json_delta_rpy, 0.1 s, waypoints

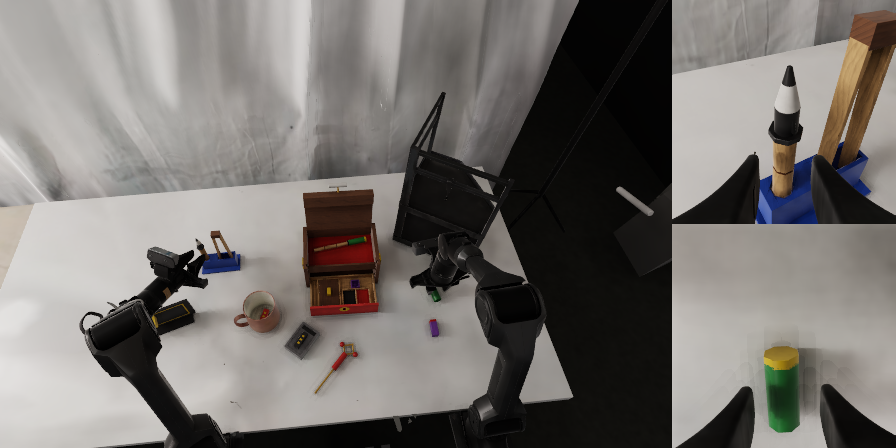R 345 -274 35, -1 0 -100, 17 -98 0, 39. L 466 364 96, 83 -45 -34, -47 -88 2, 32. Camera -121 25 1057, 56 -4 -82, -9 -100 -1

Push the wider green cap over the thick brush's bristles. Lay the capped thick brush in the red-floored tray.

{"right": {"position": {"x": 1.9, "y": 3.0, "z": -10.4}, "rotation": {"roll": 0.4, "pitch": -0.4, "yaw": 0.1}, "grip": 0.40}, "left": {"position": {"x": 10.9, "y": -4.5, "z": -5.2}, "rotation": {"roll": 0.9, "pitch": 0.4, "yaw": 0.5}, "grip": 0.34}}
